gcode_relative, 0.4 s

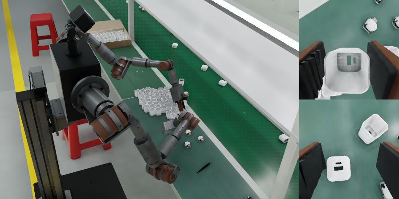R 433 -96 89, 8 55 -83, 100 -6 6, 50. L 573 62 104, 9 -53 -84, -61 -70 37, 36. Camera -241 -1458 1342, 30 77 -56, 93 -37 0

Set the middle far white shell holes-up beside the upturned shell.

T1 G91 G1 X7.3 Y5.8 Z8.5 A14.0 B-1.2 C-1.6 S50.2
T2 G91 G1 X-13.7 Y-13.6 Z5.8 A-14.2 B8.8 C3.6 S29.3
